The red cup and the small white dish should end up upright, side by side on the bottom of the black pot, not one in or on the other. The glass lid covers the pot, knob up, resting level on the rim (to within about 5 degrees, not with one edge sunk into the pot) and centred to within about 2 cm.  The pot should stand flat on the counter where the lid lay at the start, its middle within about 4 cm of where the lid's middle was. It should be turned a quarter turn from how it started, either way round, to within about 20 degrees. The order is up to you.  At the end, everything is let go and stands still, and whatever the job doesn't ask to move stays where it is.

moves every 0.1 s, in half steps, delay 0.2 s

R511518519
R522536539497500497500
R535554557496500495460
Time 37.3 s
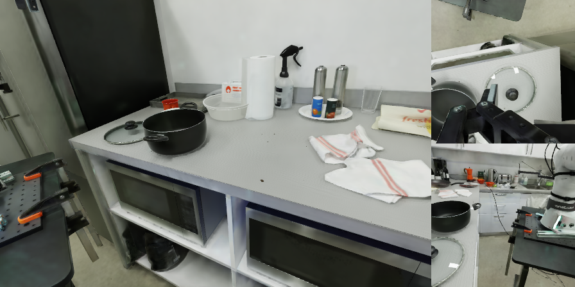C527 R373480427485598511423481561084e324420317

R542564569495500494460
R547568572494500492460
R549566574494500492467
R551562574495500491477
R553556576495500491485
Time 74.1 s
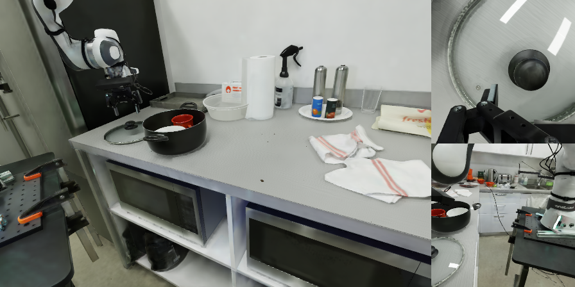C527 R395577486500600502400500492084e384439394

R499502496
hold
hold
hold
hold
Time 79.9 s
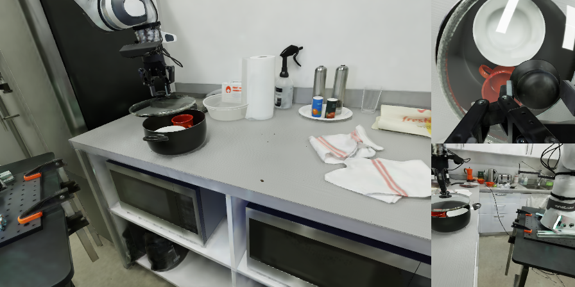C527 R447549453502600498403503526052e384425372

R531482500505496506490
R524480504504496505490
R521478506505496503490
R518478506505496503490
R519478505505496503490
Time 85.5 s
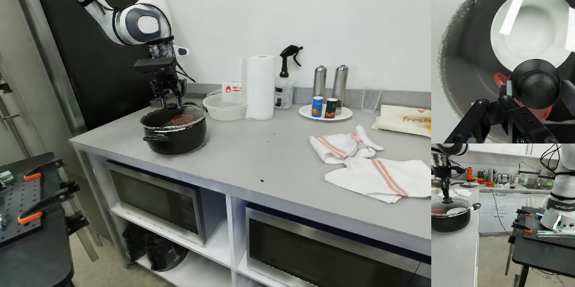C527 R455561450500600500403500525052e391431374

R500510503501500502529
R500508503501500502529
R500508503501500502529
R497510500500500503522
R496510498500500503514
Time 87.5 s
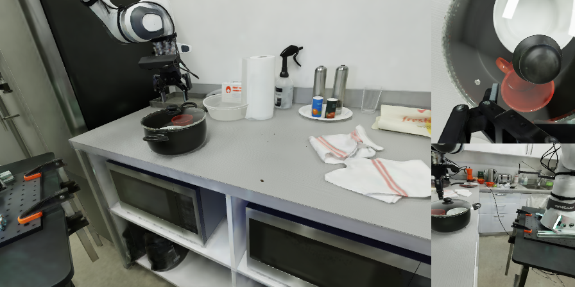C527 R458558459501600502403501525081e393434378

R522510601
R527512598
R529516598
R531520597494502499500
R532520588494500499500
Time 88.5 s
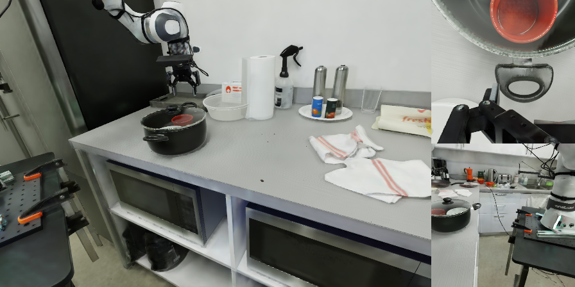C527 R463562488498600503403497524081e400455394

R517512530493502495500
R514508523495502497500
R514508517495500497500
R513510513493500495500
R510512512493500495500
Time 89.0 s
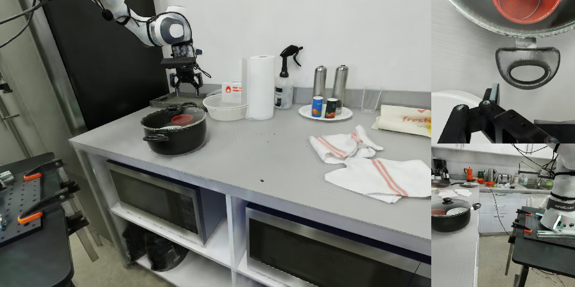C527 R465564494498600503403497525081e401462398

R509514511492500496500
R506510508493500498500
R507504505495500497500
R507500502495500497500
R507496499493500495500
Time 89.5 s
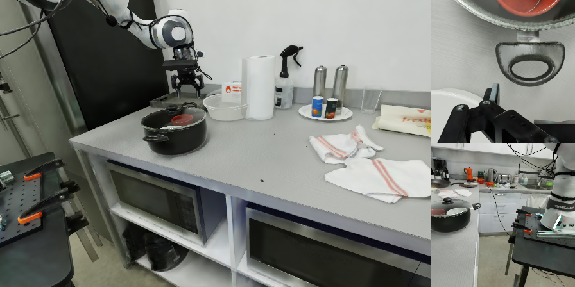C527 R465567495498600502403497525081e402466400

R504496499493500495500
R504496499493500495500
R503498500495500497500
hold
hold
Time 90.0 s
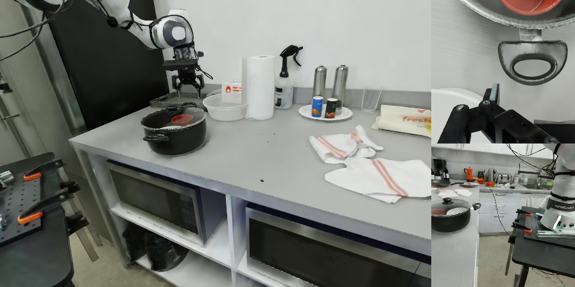C527 R466566496499600501403499524081e401467400

hold
hold
hold
hold
hold
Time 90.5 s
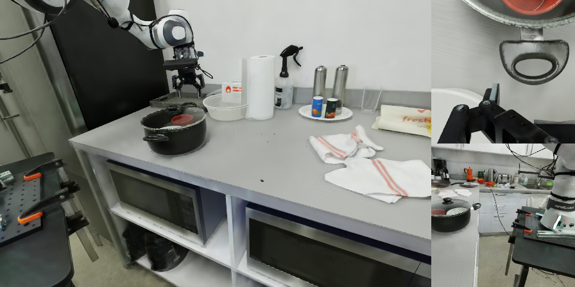C527 R466566496500600500403500525081e401468401

hold
R500524500
R503550503500502500500
R501574502
R504590502
R503576495
R503558487
R499530477
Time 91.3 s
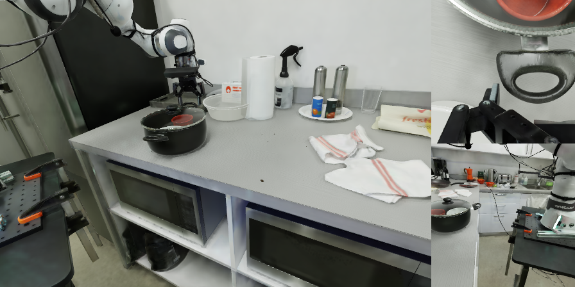C527 R465578494498600498403499525081e402472402

R493510467
R493498470
R490490469
R488486471
R490486472
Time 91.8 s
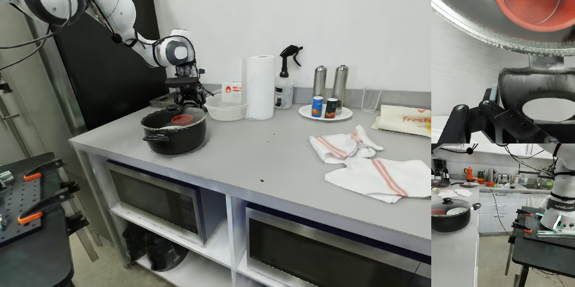C527 R466583491500600499403500526081e403473401

R492488475
R492488475503500500460
R492488475501500502460
R492488475501500502460
R494488477
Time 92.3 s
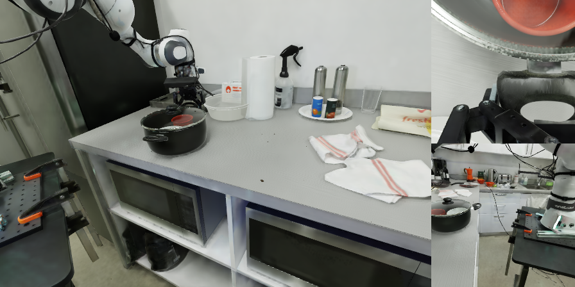C527 R465583491500600499403500526081e403470400

R492490478
R487494482
R484500487
R482504491
R485508497
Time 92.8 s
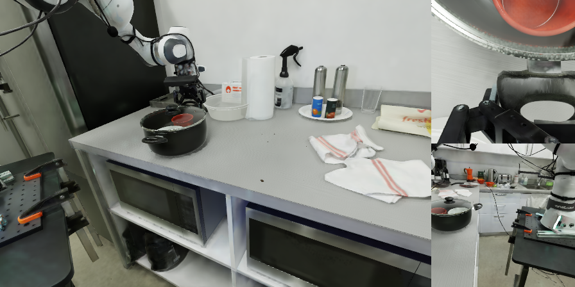C527 R466580488501600501404501527081e403467399

R491500508
R497490515
R502480522
R503472526
R503472526
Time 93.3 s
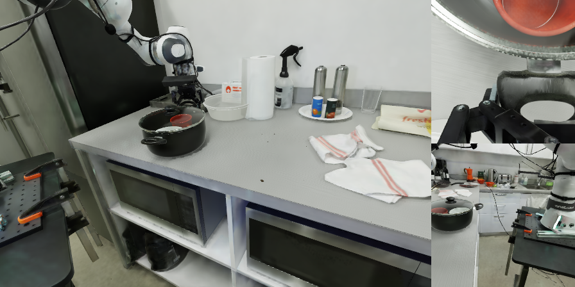C527 R465580487500600500403500525081e403465398

R503474526
R505476527
R506478529
R504480530
R504480530
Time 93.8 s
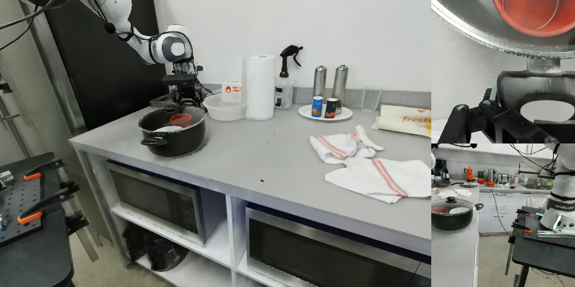C527 R465579487500600499403500525081e403465398

R507482530
R507484530
R510488528
R512492521
R512496514
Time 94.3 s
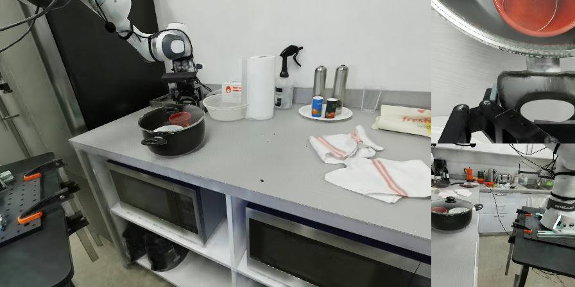C527 R464577489499600498403499524080e402466399

R511500507
R507502502
R506502501
R504500499
R504500499
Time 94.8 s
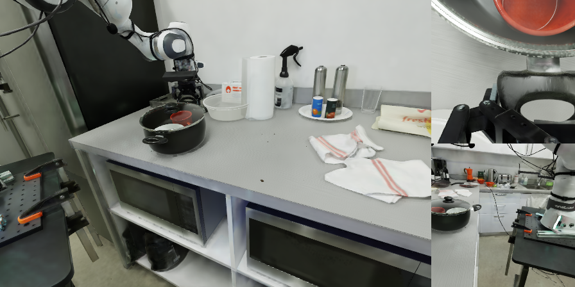C527 R465577491499600500403499525080e402467400

R503500497
R487502503500492497490
R471506509500486497490
R443506519500472497490
R420506525500462497490
R421504521500464497490
R414498519500462497490
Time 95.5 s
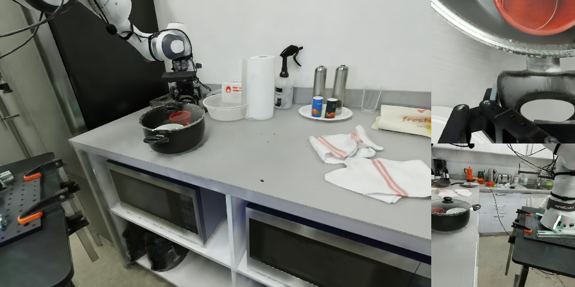C527 R460578493498600500402499518080e401467401

R409494513500458497490
R419490505502462499490
R413490505502460499490
R407488504499458498490
R416490499499460498490
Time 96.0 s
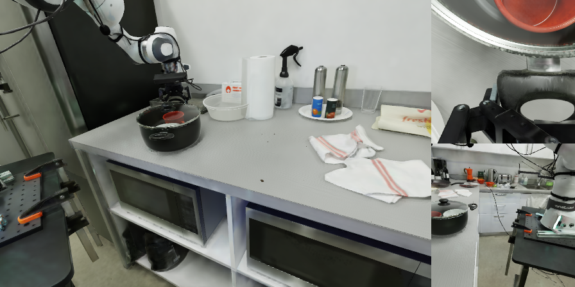C527 R446579500499600500400499497080e398465403

R409490500500458497490
R403490500500456497490
R411490496500460497490
R405490496500458497490
R402490495500458497490
